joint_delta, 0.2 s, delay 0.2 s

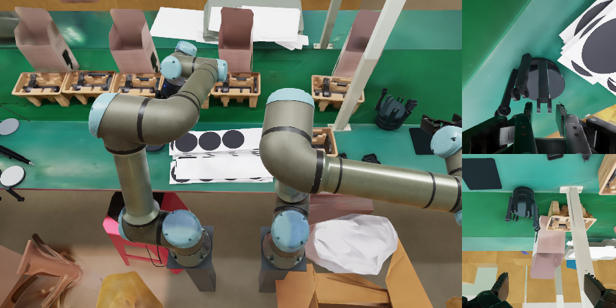R joints -10 -100 100 -76 -33 -108, 290 -606 424, 85 1 -53, -1 100 -1, 88. L joints 81 -70 94 -86 -69 -145, 500 323 145, -38 42 -82, -75 -66 1, 31. Camera -328 -13 1217, 52 3 -86, 3 -100 -2

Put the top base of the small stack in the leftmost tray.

L508501518481498502499
